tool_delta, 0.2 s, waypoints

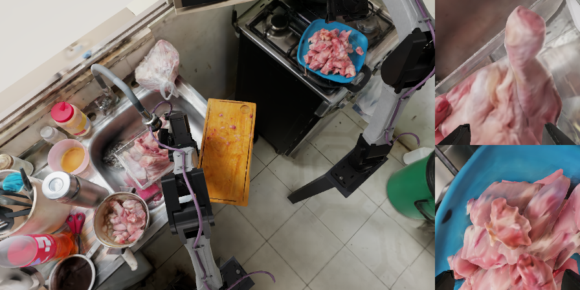R 383 732 668, -4 97 25, 100 2 7, 60. L -205 945 346, -53 71 46, 84 52 18, 39. Camera 1064, -1 95 31, 100 1 0

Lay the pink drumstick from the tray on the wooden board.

R500500500500500500501 L501503510501503499501
